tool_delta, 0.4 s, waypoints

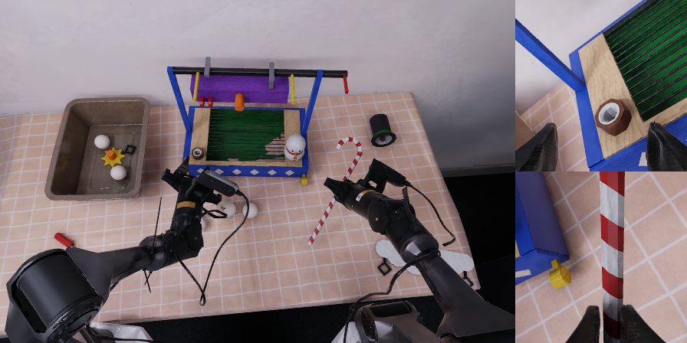R 215 740 308, -15 83 54, 87 37 -32, 9. L -134 728 361, 0 37 93, 81 55 -22, 50. Camera 856, 2 90 43, 100 -2 0

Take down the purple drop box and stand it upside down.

R551464481520551482491 L573497498509527550499
